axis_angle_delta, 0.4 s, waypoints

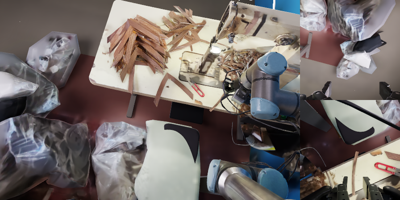R 370 -470 154, 7 -3 -100, 70 71 3, 31. L 373 539 423, 45 2 -89, 0 100 3, 88. Camera 90 -12 981, 34 -12 -93, -16 -99 7

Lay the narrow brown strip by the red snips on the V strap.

right position: -0.2 1.3 -11.5; rotation: 0.23 0.46 -0.86 9.3; gripper: 2.6
